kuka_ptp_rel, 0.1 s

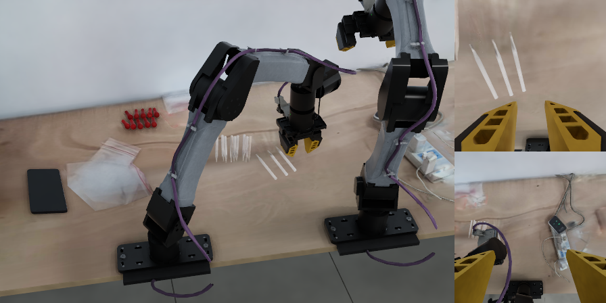R joints -12 77 99 -84 -6 -10, 274 -271 307, 47 0 -88, 0 -100 0, 93. L joints -58 121 97 -64 0 -65, 220 -120 60, 2 -4 -100, 13 -99 4, 32. Camera -795 229 972, 75 -13 -65, -17 -99 0

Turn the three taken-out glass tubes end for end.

L: PTP_REL {A1 -0.14, A2 -0.15, A3 -0.28, A4 0.27, A5 -0.05, A6 11.48}
L: GRIP(74.8)
